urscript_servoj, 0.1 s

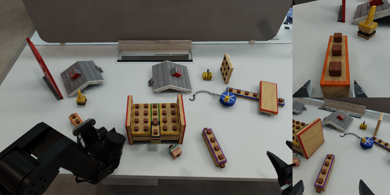R joints -40 39 35 -35 -62 -36, 239 -302 213, 84 44 -31, 46 -89 -1, 60. L joints -31 120 42 39 -67 -37, 395 255 26, 73 64 -25, 66 -75 0, 47. Camera -1 -1 701, 64 4 -77, 2 -100 -3
servoj([-0.7042, 0.6863, 0.6033, -0.6048, -1.0755, -0.6283]) # right
rq_move(82) # right
servoj([-0.5331, 2.0878, 0.7264, 0.6800, -1.1745, -0.6383]) # left
rq_move(118) # left

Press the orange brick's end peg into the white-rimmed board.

rq_move(81) # right
servoj([-0.5105, 2.1127, 0.7335, 0.7364, -1.1376, -0.5968]) # left
rq_move(117) # left
